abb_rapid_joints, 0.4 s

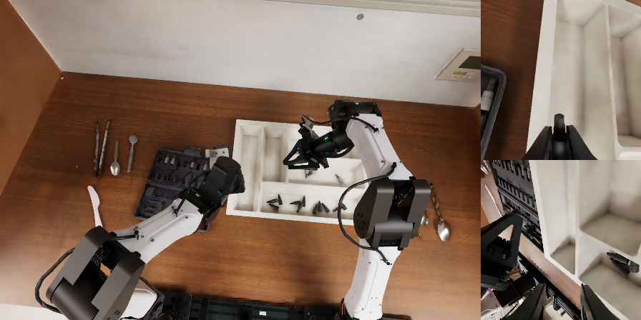R joints 6 132 116 -87 -48 -4, 393 -83 141, -24 72 -65, -5 -68 -74, 25. L joints -30 90 44 2 -10 -38, 370 73 97, 69 -21 -69, 8 -93 36, 11. Camera 58 35 845, 43 3 -90, 10 -99 2
T_ROB_R: MoveAbsJ [6.2,131.8,115.7,-87.5,-47.7,-3.8], vmax, fine, tool0;
T_ROB_R: g_MoveTo 24.9;
T_ROB_L: MoveAbsJ [-30.2,90.0,44.1,2.5,-9.7,-37.9], vmax, fine, tool0;
T_ROB_L: g_MoveTo 11.0;

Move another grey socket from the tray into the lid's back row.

T_ROB_R: MoveAbsJ [2.5,127.6,111.5,-82.2,-31.8,-17.7], vmax, fine, tool0;
T_ROB_R: g_MoveTo 23.3;
T_ROB_L: MoveAbsJ [-21.1,94.6,59.1,-19.6,0.3,-25.0], vmax, fine, tool0;
T_ROB_L: g_MoveTo 4.8;
